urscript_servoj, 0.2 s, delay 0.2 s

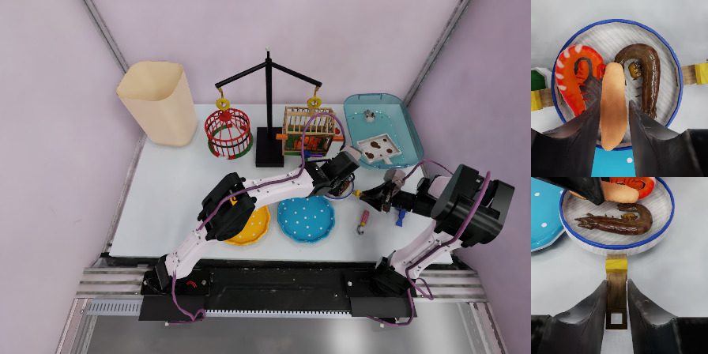R joints -34 104 46 -48 -73 -107, 276 -299 57, 47 84 -26, 87 -49 0, 17. L joints -62 136 112 -25 -16 -17, 315 -197 75, 55 -44 -70, -64 -77 -1, 25. Camera -123 9 849, 51 3 -86, 1 -100 -3
servoj([-0.5870, 1.8131, 0.7943, -0.8353, -1.2801, -1.8732]) # right
rq_move(205) # right
servoj([-1.0777, 2.3734, 1.9554, -0.4279, -0.2766, -0.2885]) # left
rq_move(181) # left

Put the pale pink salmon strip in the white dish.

rq_move(255) # right
servoj([-1.0719, 2.3706, 1.9505, -0.4113, -0.2720, -0.2959]) # left
rq_move(255) # left
